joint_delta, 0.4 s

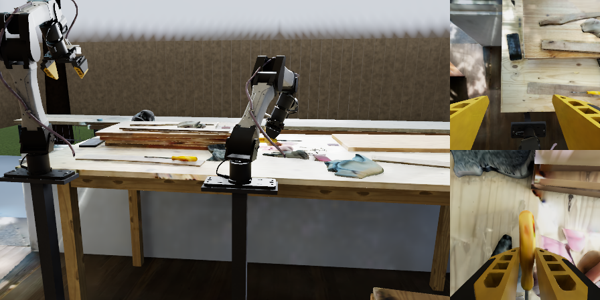R joints -16 142 126 -85 -22 -114, 438 -371 53, -6 41 -91, 99 11 -1, 20. L joints 13 77 97 -83 7 10, 278 354 305, 47 -1 -88, 2 -100 2, 94. Camera -956 -406 326, 96 14 -22, 14 -99 0

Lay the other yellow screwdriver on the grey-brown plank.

R505381327558501510480
